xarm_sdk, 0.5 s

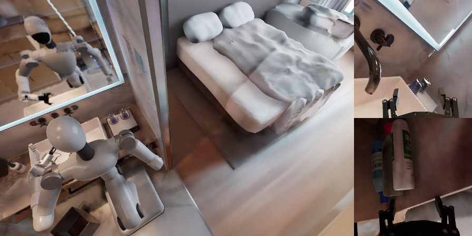R 161 -242 53, 73 45 -51, -17 -60 -78, 70. L 379 202 548, 63 -77 8, -62 -44 65, 70. Camera -590 -248 1730, 47 -29 -84, -52 -85 0
right.set_servo_cartesian([160.6, -241.9, 52.6, -123.1, -21.4, -45.0])
right.set_gripper_position(846)
left.set_servo_cartesian([378.8, 202.1, 547.5, 83.4, -49.1, 44.0])
left.set_gripper_position(841)

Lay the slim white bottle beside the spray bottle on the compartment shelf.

right.set_servo_cartesian([141.6, -258.5, 58.3, -123.4, -23.1, -43.6])
right.set_gripper_position(850)
left.set_servo_cartesian([378.6, 202.0, 547.6, 83.4, -49.1, 44.1])
left.set_gripper_position(844)
